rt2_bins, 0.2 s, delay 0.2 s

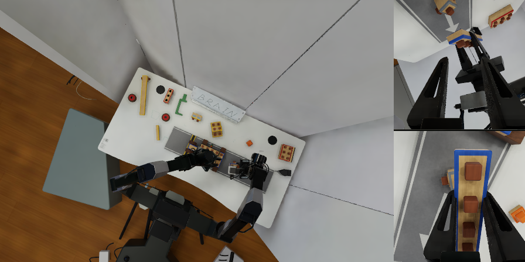R 367 -252 119, 0 34 -94, 92 36 13, 31. L 343 -129 179, 24 -70 -67, 89 -10 43, 40. Camera 330 -4 1430, 10 4 -99, 41 -91 0

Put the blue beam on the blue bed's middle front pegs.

0 130 122 115 121 132 137 255 127 128 129 136 111 113 154
